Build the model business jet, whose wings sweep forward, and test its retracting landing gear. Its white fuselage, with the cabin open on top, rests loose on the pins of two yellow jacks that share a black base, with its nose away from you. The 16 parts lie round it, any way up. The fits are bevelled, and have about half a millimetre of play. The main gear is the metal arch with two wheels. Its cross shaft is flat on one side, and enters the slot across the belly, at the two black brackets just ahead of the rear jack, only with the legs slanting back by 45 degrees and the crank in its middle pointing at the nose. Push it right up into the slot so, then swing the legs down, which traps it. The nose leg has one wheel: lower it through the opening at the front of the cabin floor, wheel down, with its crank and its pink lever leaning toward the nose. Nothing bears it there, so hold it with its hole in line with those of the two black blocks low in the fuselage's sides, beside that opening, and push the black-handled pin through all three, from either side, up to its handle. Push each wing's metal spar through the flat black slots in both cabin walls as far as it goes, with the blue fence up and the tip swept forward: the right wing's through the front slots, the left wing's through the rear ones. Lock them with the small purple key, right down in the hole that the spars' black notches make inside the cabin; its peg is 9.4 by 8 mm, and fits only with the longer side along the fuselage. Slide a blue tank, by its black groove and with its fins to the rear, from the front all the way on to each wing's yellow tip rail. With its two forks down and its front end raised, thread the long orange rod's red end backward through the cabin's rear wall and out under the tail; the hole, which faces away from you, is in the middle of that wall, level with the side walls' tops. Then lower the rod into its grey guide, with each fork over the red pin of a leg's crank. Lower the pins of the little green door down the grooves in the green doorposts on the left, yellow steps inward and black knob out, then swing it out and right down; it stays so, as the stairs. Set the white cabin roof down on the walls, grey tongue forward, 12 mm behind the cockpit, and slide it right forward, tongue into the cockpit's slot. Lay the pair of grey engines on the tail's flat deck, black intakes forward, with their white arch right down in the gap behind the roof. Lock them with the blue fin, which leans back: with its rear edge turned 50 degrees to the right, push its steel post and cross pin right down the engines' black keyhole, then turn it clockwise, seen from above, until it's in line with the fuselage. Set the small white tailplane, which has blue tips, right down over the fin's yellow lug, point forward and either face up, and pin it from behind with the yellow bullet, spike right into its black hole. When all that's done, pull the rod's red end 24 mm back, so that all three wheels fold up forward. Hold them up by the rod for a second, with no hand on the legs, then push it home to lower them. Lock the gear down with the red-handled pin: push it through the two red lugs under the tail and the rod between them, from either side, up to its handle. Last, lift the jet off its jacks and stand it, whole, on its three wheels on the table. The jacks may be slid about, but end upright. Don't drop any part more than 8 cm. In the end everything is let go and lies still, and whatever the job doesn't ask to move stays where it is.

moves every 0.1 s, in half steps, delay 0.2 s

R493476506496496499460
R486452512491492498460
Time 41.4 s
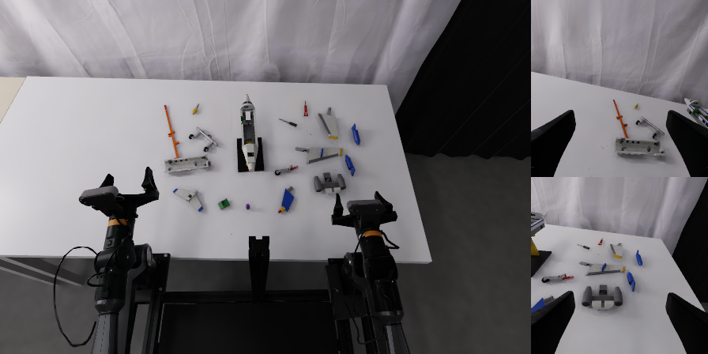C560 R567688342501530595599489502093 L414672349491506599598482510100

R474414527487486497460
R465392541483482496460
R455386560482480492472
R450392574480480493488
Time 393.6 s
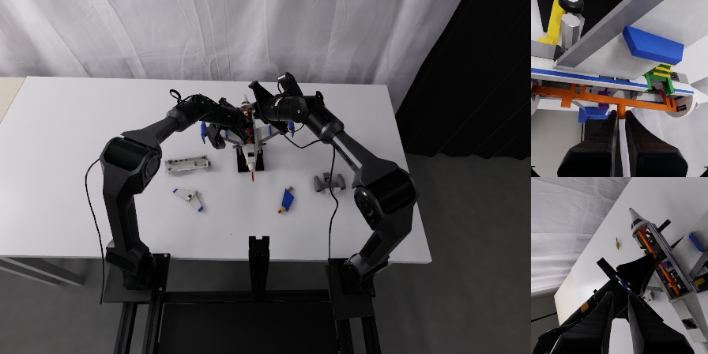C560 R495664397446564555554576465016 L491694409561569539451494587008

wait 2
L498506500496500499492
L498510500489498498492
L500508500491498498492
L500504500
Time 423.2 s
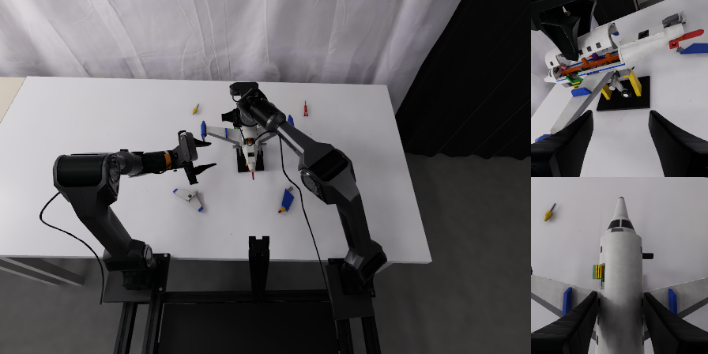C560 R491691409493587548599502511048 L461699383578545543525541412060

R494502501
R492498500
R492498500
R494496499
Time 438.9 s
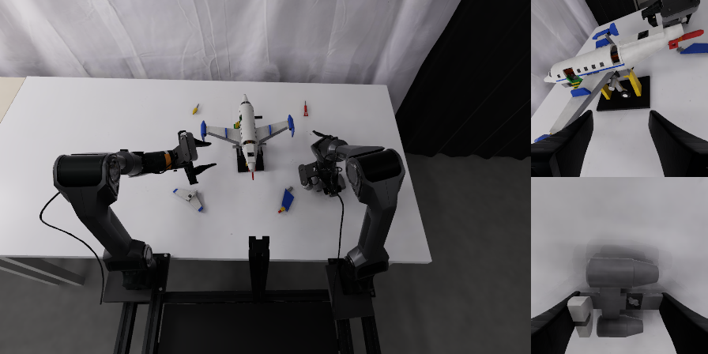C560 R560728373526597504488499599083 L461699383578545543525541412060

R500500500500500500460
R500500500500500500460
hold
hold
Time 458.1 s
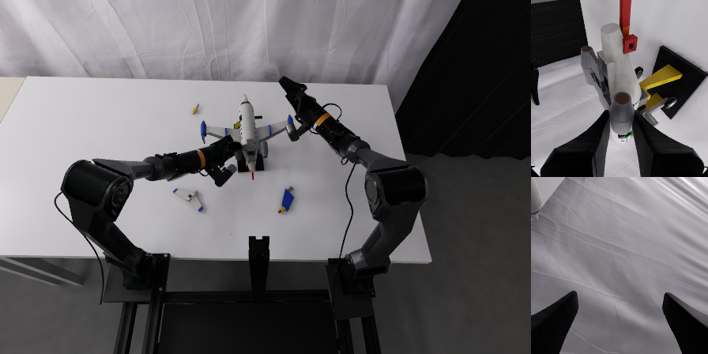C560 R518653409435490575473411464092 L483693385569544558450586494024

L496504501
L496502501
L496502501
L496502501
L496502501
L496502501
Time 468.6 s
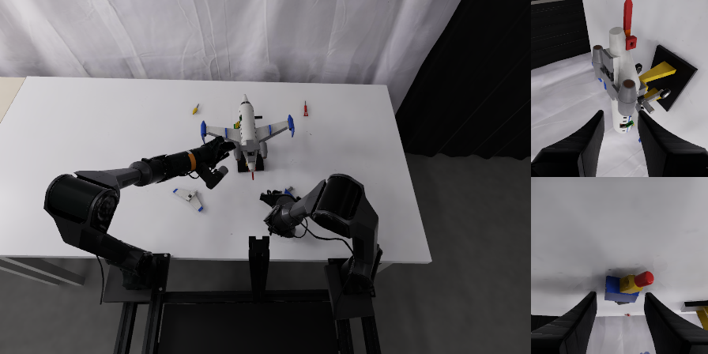C560 R524727360520572566405498531051 L477689380568544558450586494036

R500500500501500498460
R500498500502500500462
R500498500500500500467
R500498498500500500466
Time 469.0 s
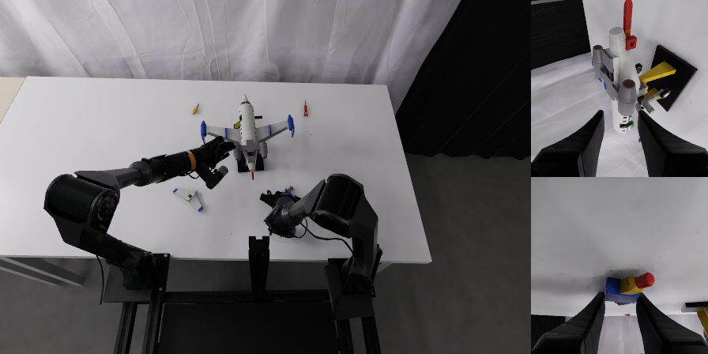C560 R524727360520572566405498531034 L477689380568544558450586494036

R500498498500500500466
R500498500
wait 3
R504476499498504500490 L503478497498500500486
R508454498497506503490 L509458496496500501486
R519450495492518508490 L527440493489490497492
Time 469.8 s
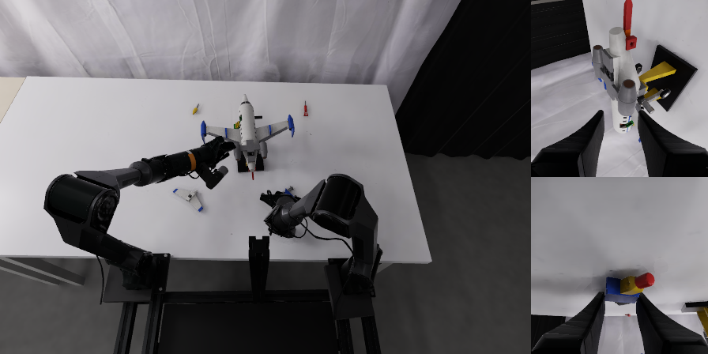C560 R524726360520572566405498531034 L477688380568544558450586493031

R530456497489530513490 L549432490485480495500
R527472500492526510490 L541448492486480495500
R526476496489528515490 L540448488485474489500
R523478492488532517490 L543446483484472485500
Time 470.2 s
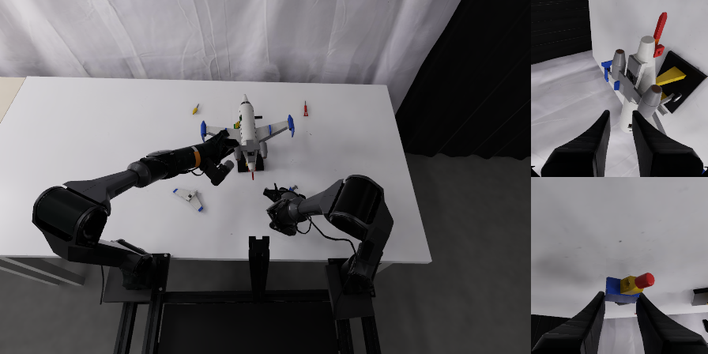C560 R529720358525577559410496543034 L484679378564548560452586482023

R515480494490526517490 L536454487489478488500
R510482491488526519490 L531446484488474482500
R510478489487528524490 L532438478487470479500
R503474487485532530490 L533426467485468471500
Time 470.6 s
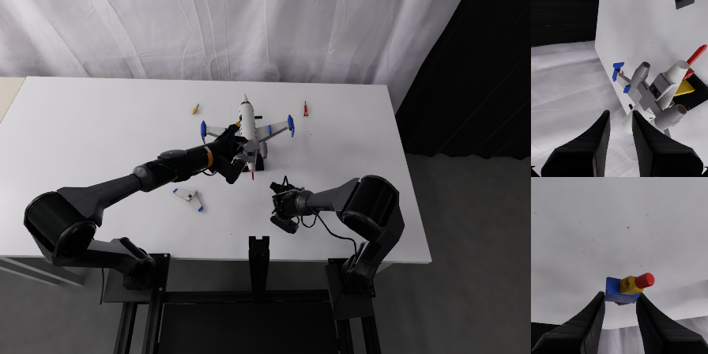C560 R532718356526583549419492558034 L489672375559549565461587470023

R496472484482532535490 L530420464486466466500
R488470484483530539490 L522422462485468464500
R482466486485528541490 L517424461488468466500
R473462490488526544490 L509426461488470466500
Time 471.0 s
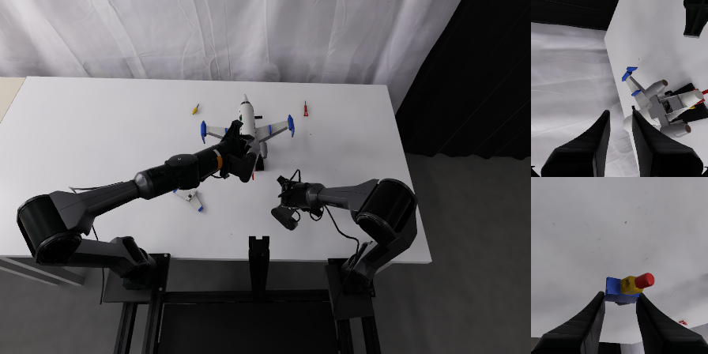C560 R534714353520591535433486573034 L494661368555545571483589457023

R466458494490524546490 L505428460485470464500
R461450499493522549490 L497428462485472464500
R459444502493522549490 L495432460485472463500
R455436509498520552490 L490438459485474463500
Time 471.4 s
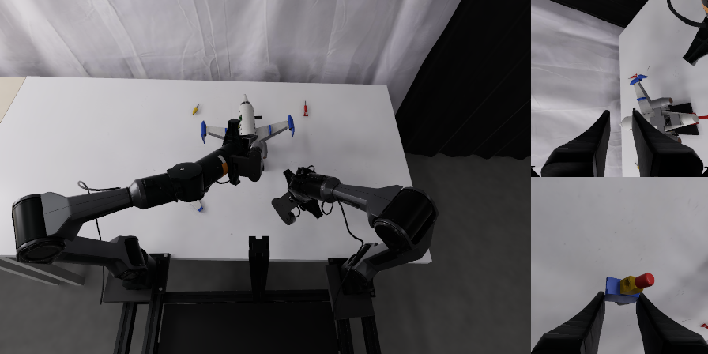C560 R531709350504596526449480584034 L495650361552541575506586449023

R451432512500518553490 L487442462485476464500
R452424516504516552490 L489458478490484476500
R453418519507516554490 L494472491497490486500
R455408525511514553490 L498484499499496494500
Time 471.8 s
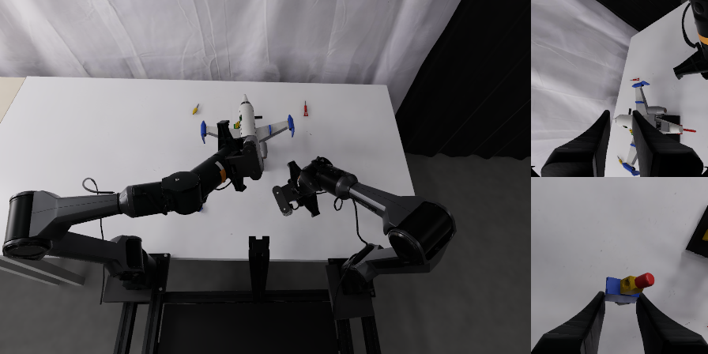C560 R526700350482595524465471589034 L493644355549538578526579445023

R456402529515514554490 L501488498
R460396530519514553490 L502488500
R466394531520514551490 L502486500
R476416526517510537490 L502490500
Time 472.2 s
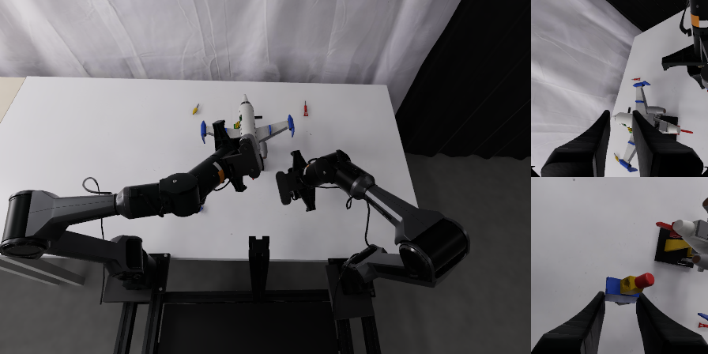C560 R521690352462588528480462590034 L493643355549538578527579445023

R479414526519508535490 L502494500
R482406527521510538490
R486412526521508534490
R488404526522510534490
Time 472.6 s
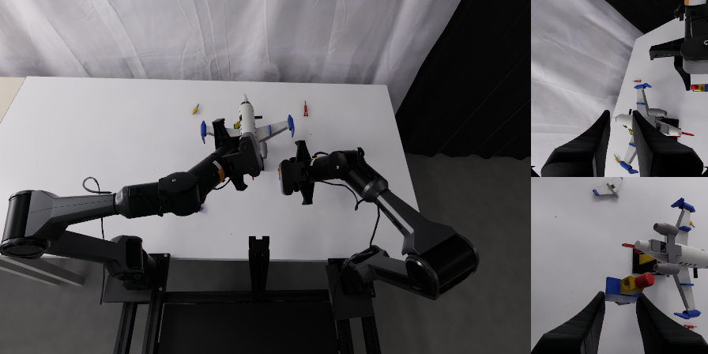C560 R517677354446576536494453588034 L494642355549537578528578445023

R492398525525510535490
R493406522524510531490
R497400521524510533490
R501394520527512535490
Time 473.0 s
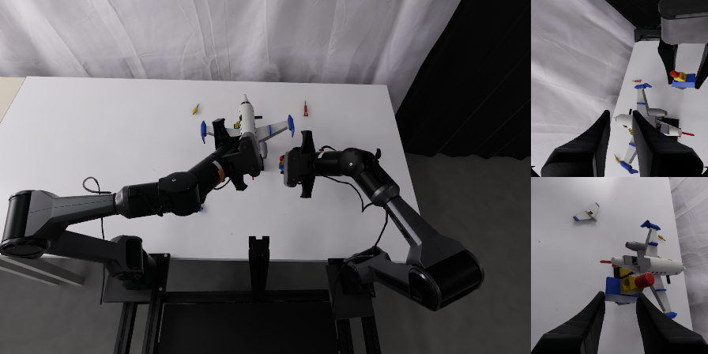C560 R516666356437563544505446584034 L494642355549537578528578445023

R503398520526510531490
R509394519528512530490
R517392519530514530490
R520398516529514526490
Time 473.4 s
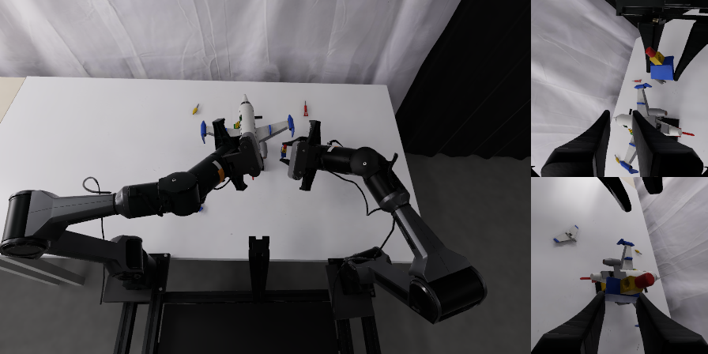C560 R516655358431550551515441579034 L494642355549537578528579445023

R535412533529524518490
R549424550529532511490
R547440548524530507490
R550466554518532498490
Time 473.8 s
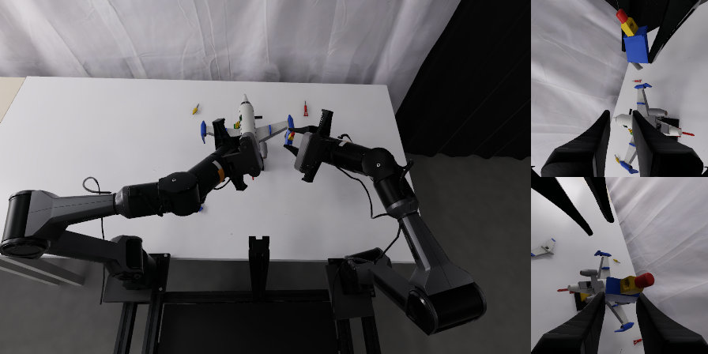C560 R519644361432537563528433569034 L494642355549537578528579445023

R554486561514534490490
R551496558511532487490
R555498565515532484490
R557500573516534480490
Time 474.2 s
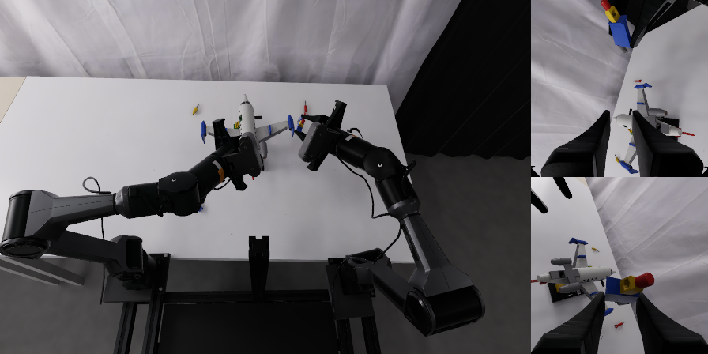C560 R528643369446534577535426558034 L494642355549537578528579445023

R547496561515528484490
R546484563522526482490
R545476569530526478490
R537462576540522476490
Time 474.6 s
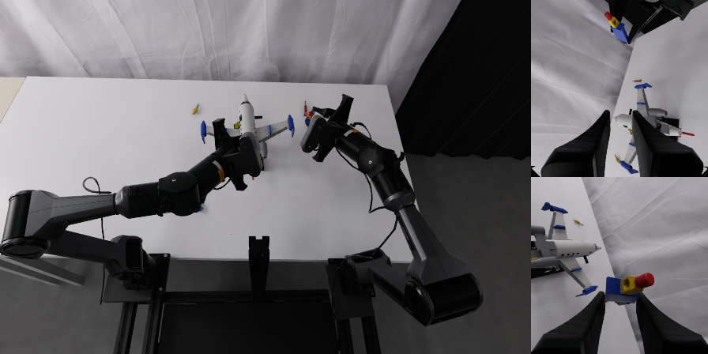C560 R534646378459537584534421551034 L494642355549537578528579445023

R526452576545516475490
R499442566550504478490
R479436557551496482490
R456438539551484482490
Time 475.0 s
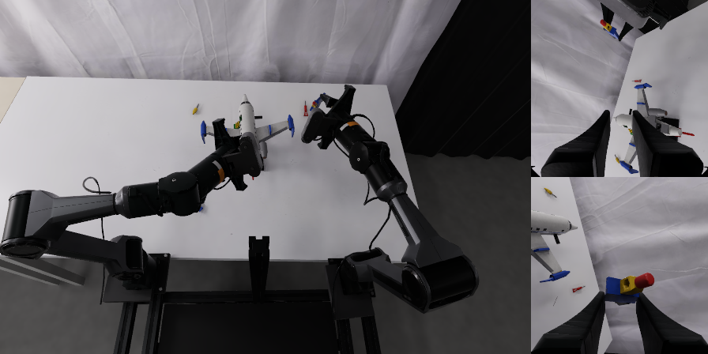C560 R538643389472526592525409533034 L494642355549537578528579445023

R439440529548474484490
R418452511542462488490
R403462499536456489490
R399474483529452491490
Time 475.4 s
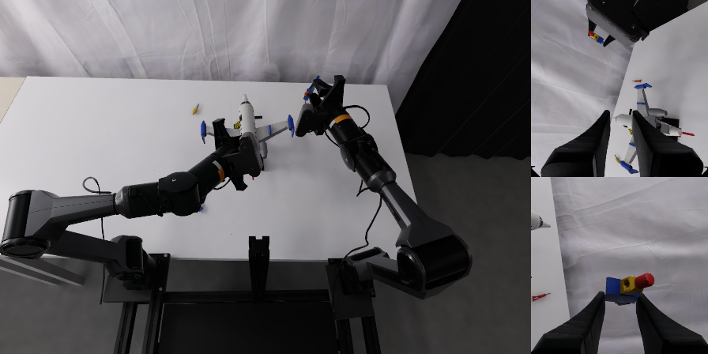C560 R529638395461507592510401512034 L494642355549537578528579445023

R401484474523452492490
R429486478516464498490
R429494472512464497490
R426500466510460498490
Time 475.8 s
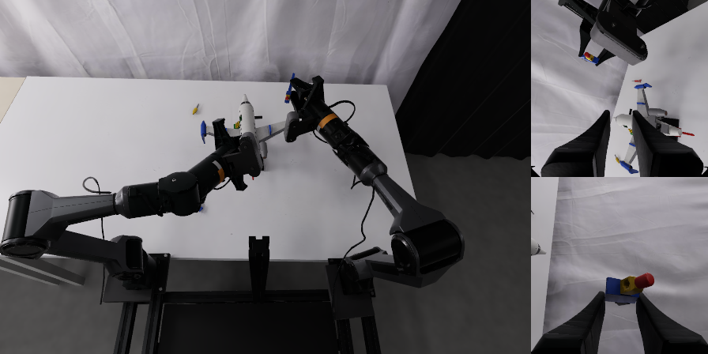C560 R516639392442502582502400504034 L494642355549537578528579445023

R437500470508466498490
R436508464505462495490
R436514458501460496490
R446512462501466498490
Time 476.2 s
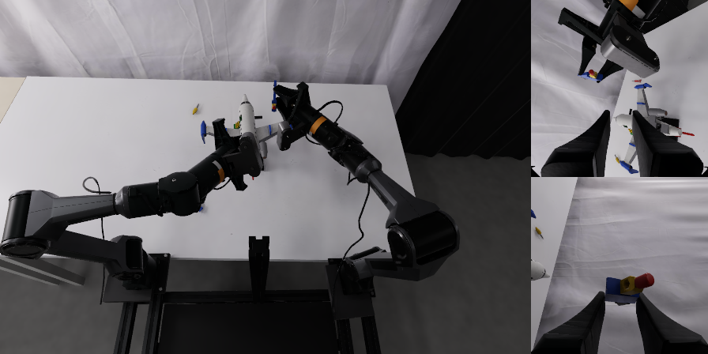C560 R507642388429504570498400503033 L494642355549537578528579445023

R449514459499466496490
R458512463497470497490
R460514462497472497490
R465510467498474499490
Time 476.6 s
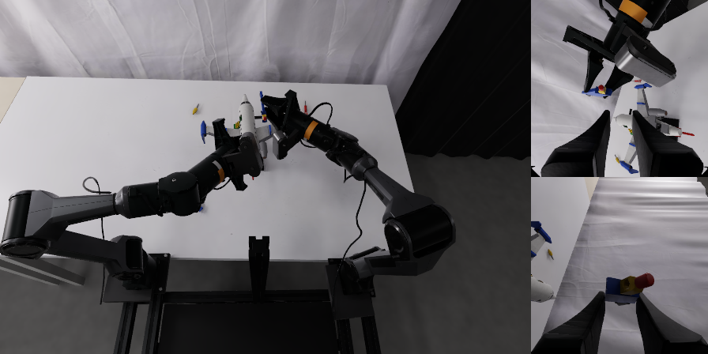C560 R501646383420508559493400504033 L494642355549537578528579445023

R474502476498480500490
R478500478499484502490
R481498482499486502490
R483498481499486502490
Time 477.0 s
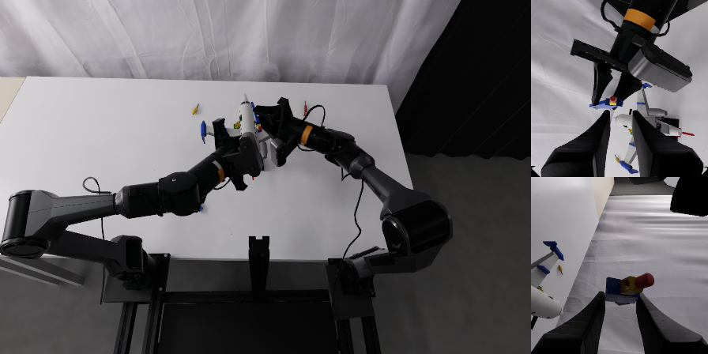C560 R497649379414511550490401505033 L494642355549537578528579445023

R483500481498486500490
R483500481498486500490
R483500481498488500490
R486496485499490502490
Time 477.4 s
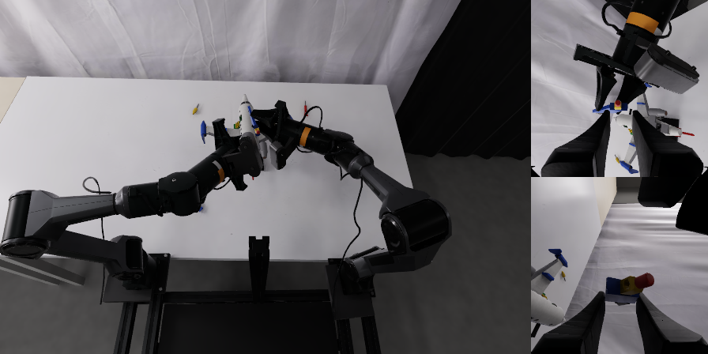C560 R496651377412513546488401506033 L494642355549537578528579445023

R489492488499492502490
R492490492499494504490
R492490494501494504490
R493488496501494504490
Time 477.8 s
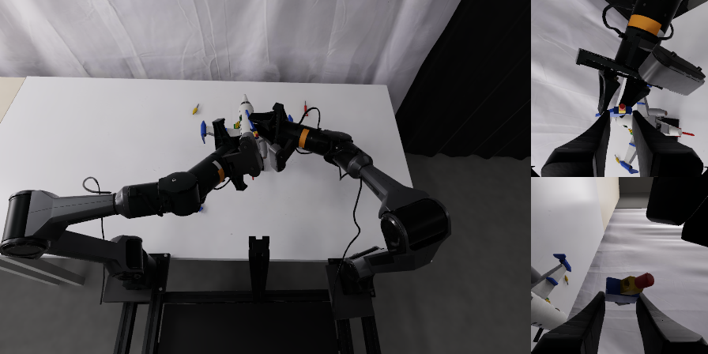C560 R495652376412515544487401507033 L494642355549537578528579445023

R493488496501494504490
R495488497
R497492497
hold
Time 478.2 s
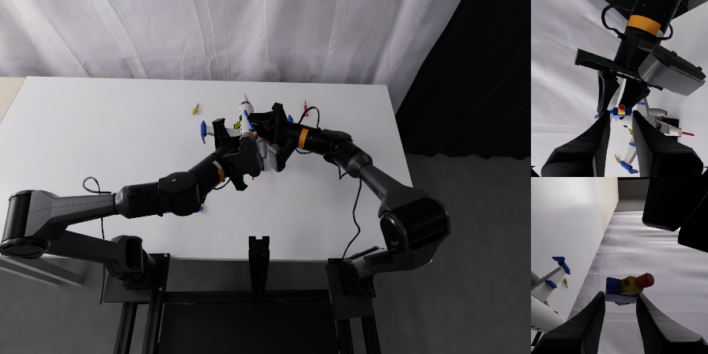C560 R494651375410513542489401506033 L494642355549537578528579445023

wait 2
L506504509
L510508516
L513510521
L518512522
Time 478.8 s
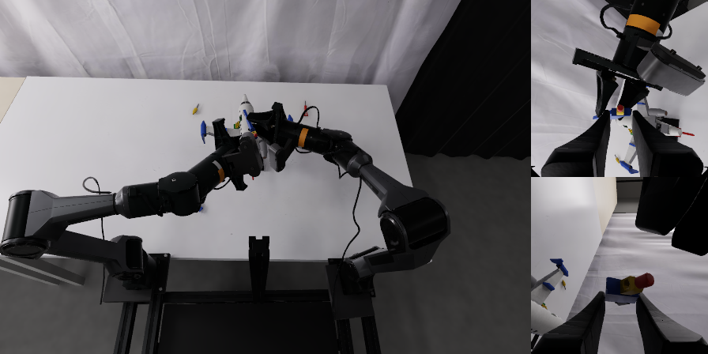C560 R494650375410513542489401506033 L494642356549537579528579445023

L519510520
L519508518
L517508519
L517508519
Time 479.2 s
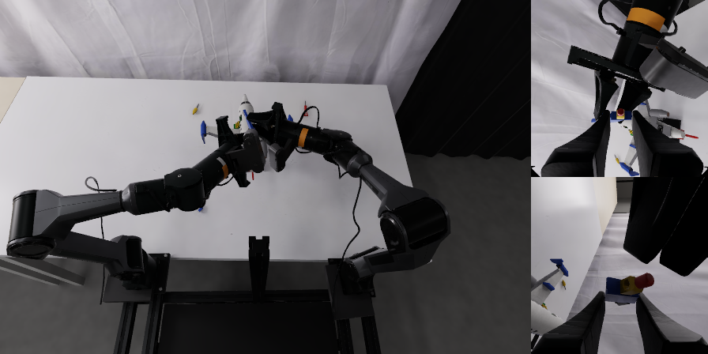C560 R494650375410513542489401506033 L495644358548538579528579445023

L514508517
L511506512
L510502506
L507502504
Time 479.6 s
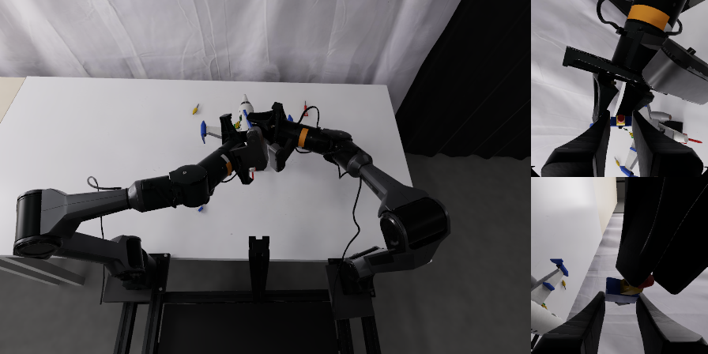C560 R494650375410513542489401506033 L497645361548538579528579445023

L507502504
L505502503
L502502501
hold
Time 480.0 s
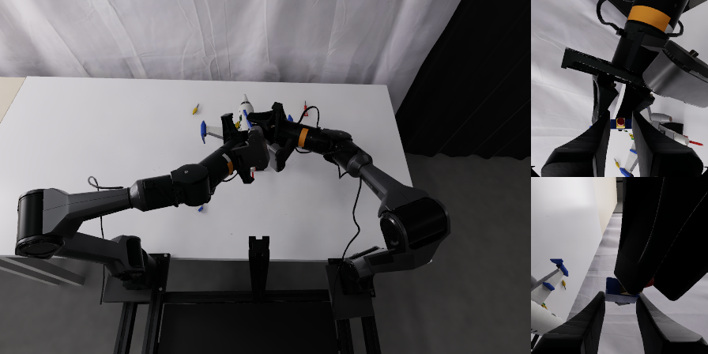C560 R494650375410513542489401506033 L497645361549538579528578445023

hold
hold
L500502502
L500500502
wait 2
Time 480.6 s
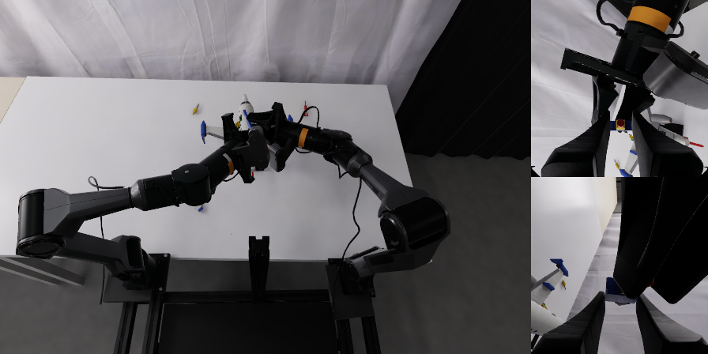C560 R494650375410513542489401506033 L498645361549538579528578445023

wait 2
L500500500502502500477
L500500500502502500477
L500502500500500500490
L500502500500500500494
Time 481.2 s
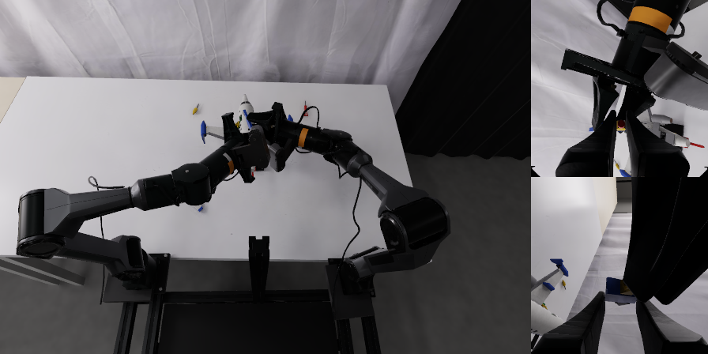C560 R494650375410513542489401506033 L498644361549537579528579445007

L500502500500500500494
L500502500500500500494
hold
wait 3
R500500500500500500514
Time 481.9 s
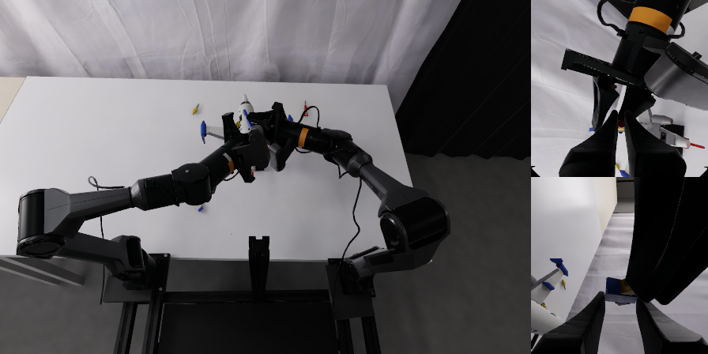C560 R494650375410513542489401506033 L498644361549537579529578445007

R500502500500500500510
R500500500500500500508
hold
hold
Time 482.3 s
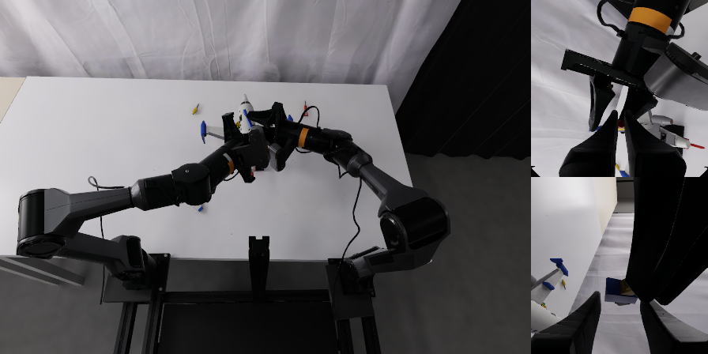C560 R494650375410513542489401506043 L498645361550537578528578445007

hold
R513500495
R522498491
R528498487
R522496489
R520496489
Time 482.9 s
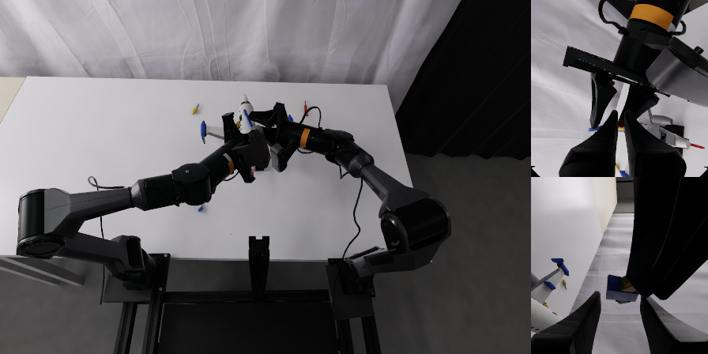C560 R496650374410513542489401507043 L498645361550537578528578445007

R520496489
R522496489
R522498489
R520498489
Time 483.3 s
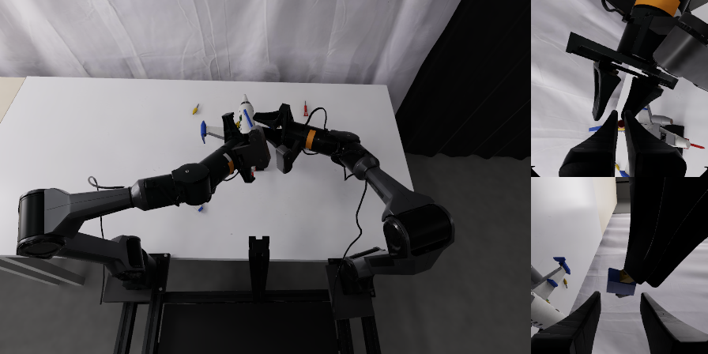C560 R498650373410513542489401506043 L498645361550537578528578445007

R518498489
R513498493
R509498494
R507500496
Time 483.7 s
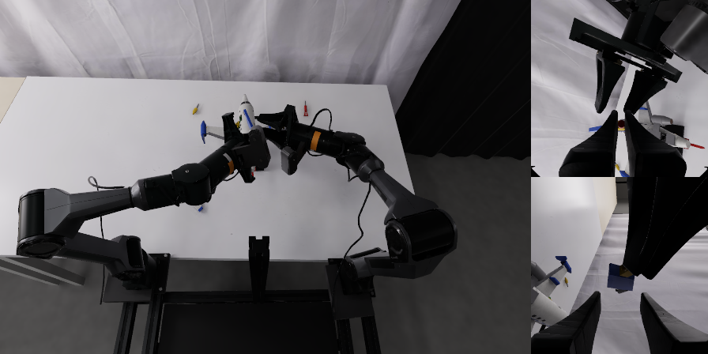C560 R501649372410513541489401506043 L498645361550537578528578445007

R505500497
R505500497
R505500497
R503500497
hold
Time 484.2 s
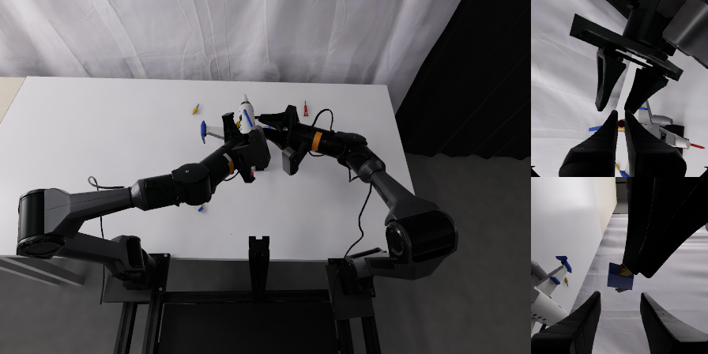C560 R501649372410513542489401506043 L498645361550537578528578445007

hold
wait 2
R510522506498508500500 L502510508488492493494
R519546512496516499500 L504520516476484485494
R527566520496526499500 L504520518471480480494
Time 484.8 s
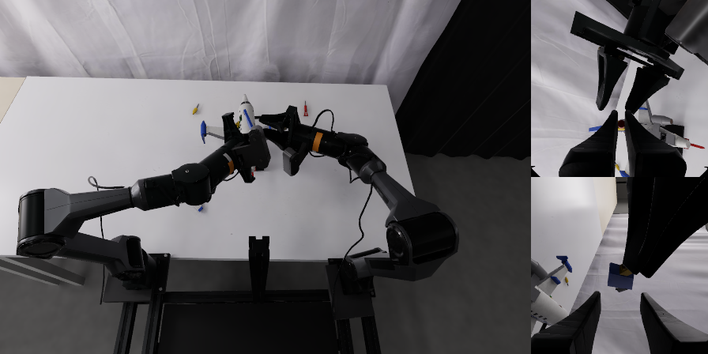C560 R502650371410513542489401507043 L498645362549538578529578444007

R534574529497532497500 L504514516470480476494
R537576532497534497500 L502510516472480478494
R525552525499524496500 L502502510482486484494
R525558525497524497500 L502502510482486484494
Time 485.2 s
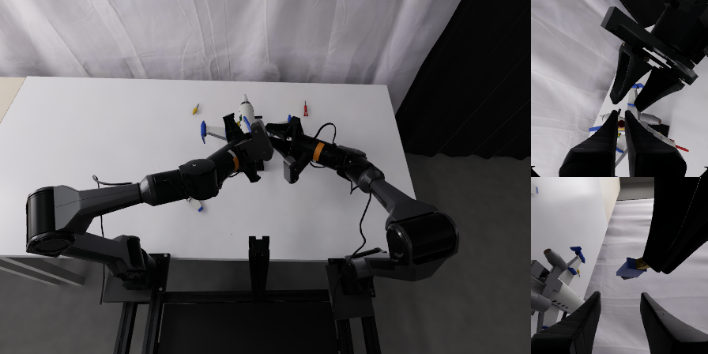C560 R507661373417515553489401511043 L499650364545546576541566436007

R527570526495526497500 L503504512481486482494
R531588527493532496500 L503508514476482479494
R524568523495526495500 L504504509482486484494
R526568523495524495500 L506504509482486484494
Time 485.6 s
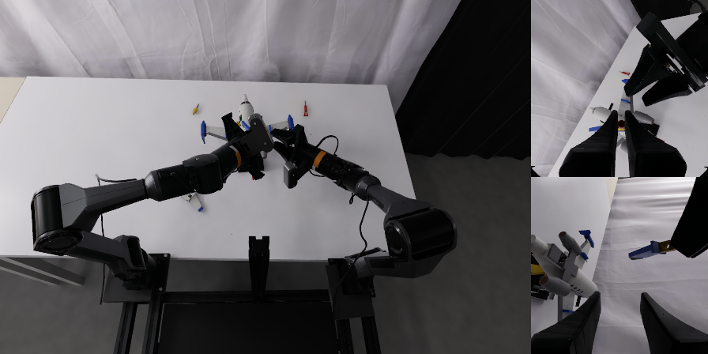C560 R511672376426516565491401514043 L498653367542552575551554433007

R528574524493526496500 L505504511479486482494
R531586526493530496500 L504506516476482479494
R530582524495530497500 L506512517470480476494
R530574522497528497500 L509516519467478473494
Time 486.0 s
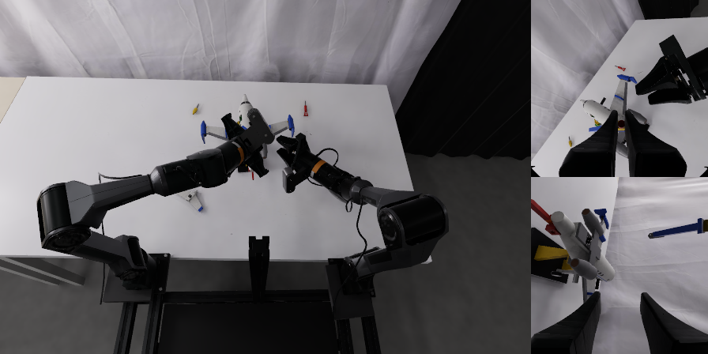C560 R516684379436521574491402520043 L499656369540557572560543432007

R520548516500518498500 L507510513474482479494
R511524510500510498500 L507510513474482477494
R501510506 L508510515472480476494
R499508502 L509514519467476473494
